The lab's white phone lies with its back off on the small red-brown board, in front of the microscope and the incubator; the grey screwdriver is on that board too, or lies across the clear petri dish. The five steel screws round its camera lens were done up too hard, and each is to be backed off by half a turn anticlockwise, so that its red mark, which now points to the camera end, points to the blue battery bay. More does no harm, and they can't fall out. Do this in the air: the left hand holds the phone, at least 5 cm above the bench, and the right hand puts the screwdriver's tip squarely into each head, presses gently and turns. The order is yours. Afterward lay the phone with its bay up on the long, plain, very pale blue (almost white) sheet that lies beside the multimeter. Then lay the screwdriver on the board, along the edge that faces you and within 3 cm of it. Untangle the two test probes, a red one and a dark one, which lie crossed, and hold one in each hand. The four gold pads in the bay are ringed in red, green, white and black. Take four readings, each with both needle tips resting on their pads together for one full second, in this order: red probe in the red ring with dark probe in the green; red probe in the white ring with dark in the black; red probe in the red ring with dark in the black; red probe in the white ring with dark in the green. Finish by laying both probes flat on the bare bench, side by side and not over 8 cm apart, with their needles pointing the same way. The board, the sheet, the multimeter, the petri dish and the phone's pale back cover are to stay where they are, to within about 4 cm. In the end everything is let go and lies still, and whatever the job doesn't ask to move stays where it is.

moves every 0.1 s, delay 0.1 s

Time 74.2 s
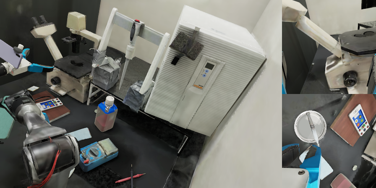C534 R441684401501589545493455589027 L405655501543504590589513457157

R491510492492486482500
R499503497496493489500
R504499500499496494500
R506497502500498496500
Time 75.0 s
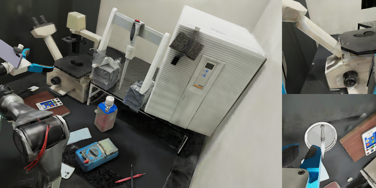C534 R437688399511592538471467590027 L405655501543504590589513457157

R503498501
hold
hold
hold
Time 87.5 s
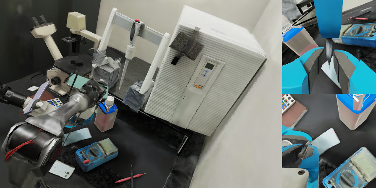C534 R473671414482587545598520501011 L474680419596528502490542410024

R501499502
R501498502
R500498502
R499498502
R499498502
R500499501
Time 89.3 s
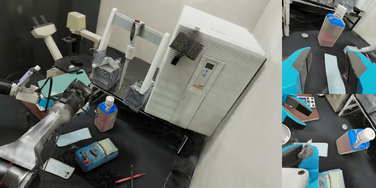C534 R471655408488578561579470554011 L456670433589534530543452424074

R500490486510473474491 L476509521439464483507
R502495490507482481491 L476510520440464482500
R502498494504491489491 L477511520441463480500
R502500497502496495491 L478509521443462479500
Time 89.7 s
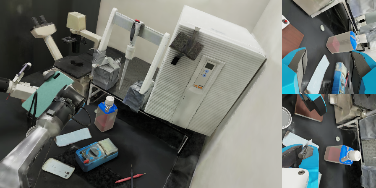C534 R470651405489574566547446569011 L448673441580543542550414492086

R503500499 L478509522445460477500
R504501499 L478510521446459476500
R502501499 L478513521447458476500
R502501499 L477515522448456476500
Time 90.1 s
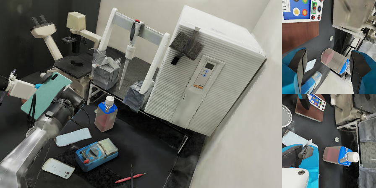C534 R470650404489574566544444570011 L441677447571553548518422560086

R502501499 L477519523450454477500
R502500500 L476524523451452478500
R502499501 L477526521456455481500
R502499501 L479525518461459483500
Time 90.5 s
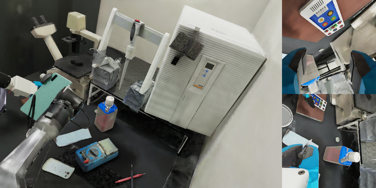C534 R470651404489574566544444570011 L434681455559563550462466586086

R502499501 L484520512471469488500
R502499501 L488516508480478492500
R502499501 L493511504489488496500
R502499501 L496507501494494498500
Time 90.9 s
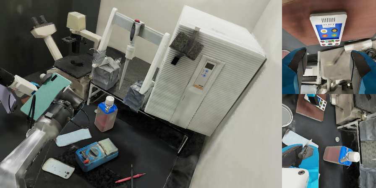C534 R470651404489574566544444570011 L429686459550571549432497573086

L498505500496497499500
L499504500497498500500
L499504500
L499504500
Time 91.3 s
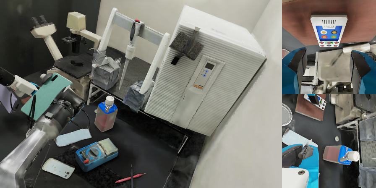C534 R471651404490574566544444570011 L429686459550572549430500572086

L499504500
L499503499
L500501500
hold
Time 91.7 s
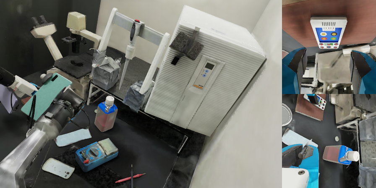C534 R471651404490574566544443570011 L428687459549572548430500572086

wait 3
L500503500
L500507500
L501513500
L501519501
L501522501
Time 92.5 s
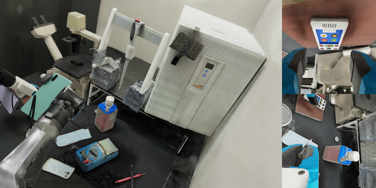C534 R471651404490574566544443570011 L429689459549573548429501571086

L500523500
L501519500
L501516500
L501511500
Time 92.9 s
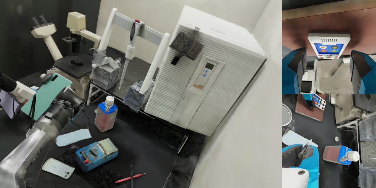C534 R471651404490574566544443570011 L429696459549573548429501571086

L501508500
L499506499
L498506498
L498507497
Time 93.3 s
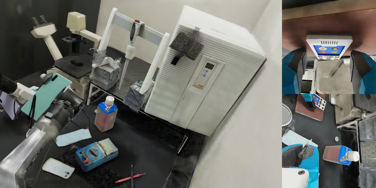C534 R471651404490574566544443570011 L429697460550572549429501570086

L497507497
L498506497
L497506497
L497506497500500501460
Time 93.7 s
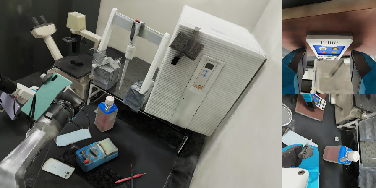C534 R471651404490574566544443570011 L430697460550571549429501571086

L497506497500500501460
L496507497499500502460
L496507497499500502460
L496506497499500502460
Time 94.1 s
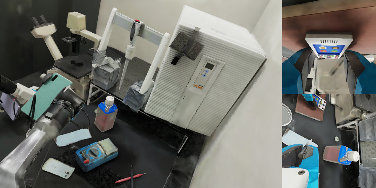C534 R471651404490574566544443570011 L430696461551570550429501571061

L496506497499500502460
L496506497
L496506497
L496500498
L496494498
L497484498
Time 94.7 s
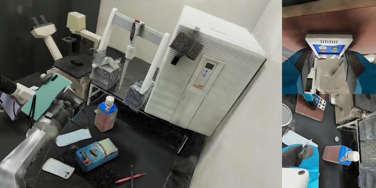C534 R471651404490574566544443570011 L430696460551570550429501571061

L498474499
L512463493506507502490
L526454488512515502490
L551445476523527504490
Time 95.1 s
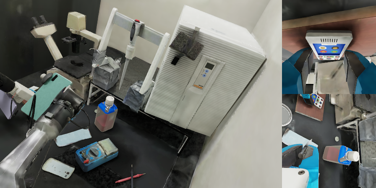C534 R471651404490574566544443570011 L427696456546576546432497573061

L569437468531537504490
R508503501501503496491 L582434461536542503490
R516506501502505493491 L586433457537544502490
R519520505500506493491 L583440457535541501490
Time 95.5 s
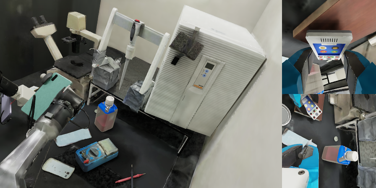C534 R472650405491573568544442569011 L441690443553572545469467589061

R519534507496505493491 L579449456531538501490
R512532508496503496491 L564457465523529498490
R507524507497502498491 L550461473516521496490
R503514504 L536464483509512493490
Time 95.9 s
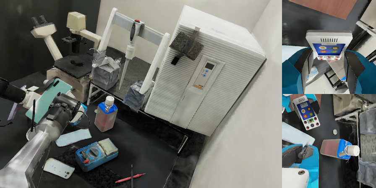C534 R476658407499575567543440567011 L459684431563565542510439579061

R502508501 L528465490504507491490
R502507499 L524466493502504490490
R502507498 L522466494500503490490
R502508498 L522467494500503490490
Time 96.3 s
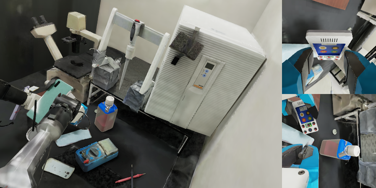C534 R477659408499574567544440567011 L460684430564565542514436576061

R502508498 L521467494500503490490
R502507498 L518472494499503491490
R501504498 L513480495500502494490
L506487498500501496490
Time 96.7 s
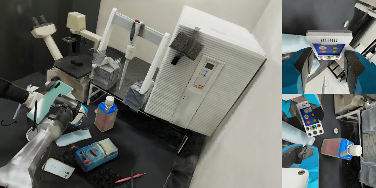C534 R477660408500575566543441568011 L465678428569560540512436576061

L501493500
L500497501
hold
hold
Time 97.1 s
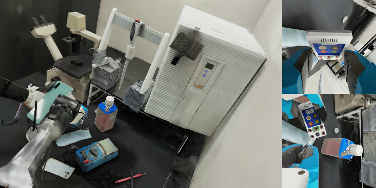C534 R477661408500575566543441568011 L466676428570559540511436576061

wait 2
R498499504
R496499507500501498491
R495501510
R496499512500503498491
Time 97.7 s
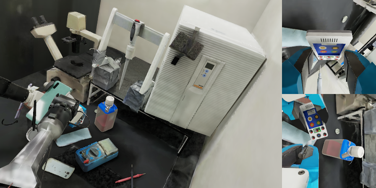C534 R475662408500576565543441569011 L466676428570559540510436576061

R499498511500502498491
R501498508
R501496505
R501495504
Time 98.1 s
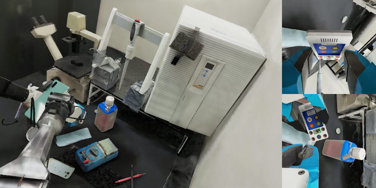C534 R475663410503577564543441569011 L466676428570559540510436576061

R501496503
R501496503
R501496503
R501496502
R500496502
R500496502
R500497502
hold
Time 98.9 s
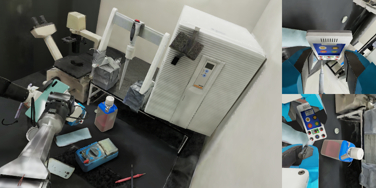C534 R475663411503576564543441568011 L466676428570559540510436576061

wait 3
R500499500
R500499501
R501502501499500500491
R500505500
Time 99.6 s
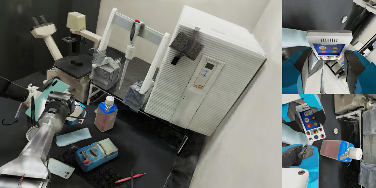C534 R475662411503576565543440568011 L466676428570559540510436576061

R500508500497500500491
R499509500497500500491
R499509499497500500491
R500507499
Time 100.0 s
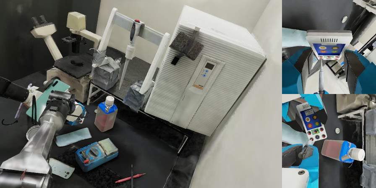C534 R475664412504578563543442569011 L466676428570559540510436576061

R501504499
R500503499
R499503498
R499503498
R500503499
R500503498
R499503498
R499503499
R499503499
R500503499
R500503498
R500502498
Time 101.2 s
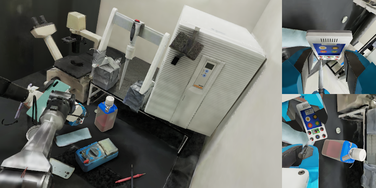C534 R475665412504578562543442569011 L466676428570559540510436576061

R499502498
R499502498
R500502498
R500502498
R500501499
R500501499
R500502502
R500503506
R500503507
R500503507
R501501505499495496491 L500498499
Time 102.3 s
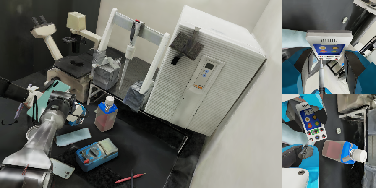C534 R475666413503578562543443570011 L466677429570559540511436576061

R501500504499491492491 L501497499
R501499504498478482491 L502497498
R502498503497468474491 L502497497
R501498502497456464491 L502496497
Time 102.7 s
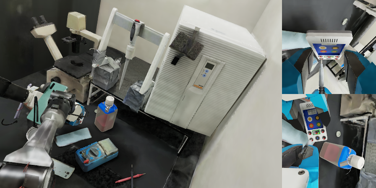C534 R474666414503579562525440576011 L465677429569560541510436576061

R502498502496450459491 L502497497
R501499502496446456491 L502497497
R501499501496444455491 L502497498
R501499501496443454491 L502497498
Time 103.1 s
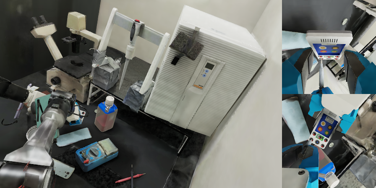C534 R474666414503580560456447572011 L465677429569560541510436576061

R501499501496443454491 L502497498
R501499500496443454491 L502498498
R501500500496444454491 L502498498
R501500500496444454491 L502498498
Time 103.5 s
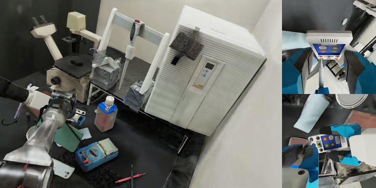C534 R473666414504581559404486525011 L465677429569560541510436576061

R501499500496444454491 L502498498
R502499500496443453491 L501498499
R503499500496443453491 L501498499
R504499501496444453491 L501498499
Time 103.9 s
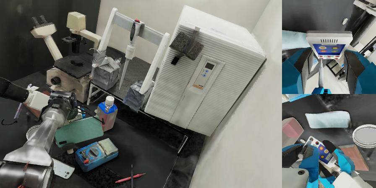C534 R473667413506581559414534462011 L465677429569560541511436576061

R504499501497444454491
R504499502497446456491
R503499502497446457491
R502498502498459466491
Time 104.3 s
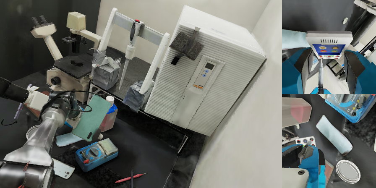C534 R473667413508580560478560423011 L465677428569559540511436576061

R502498503499470475491
R502493499500485487491
R502489495500493494491
R500485492501502501491
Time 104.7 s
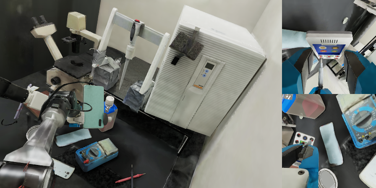C534 R474667412508579561520559421011 L466677428570559540511436576061

R499482490501509507491
R496485493503527522491 L498504503
R493489498504543535491 L496506505
R491491502506553544491 L496507505
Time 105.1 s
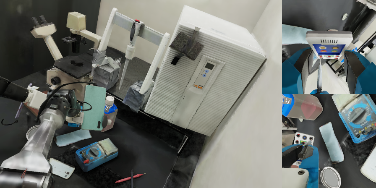C534 R474664410509579560501561420011 L467675427572558539510435576061

R492491503506556547491 L496507504
R492491504507556547491 L497506504
R492490504507557548491 L497506503
R493491504507557549491 L497506503
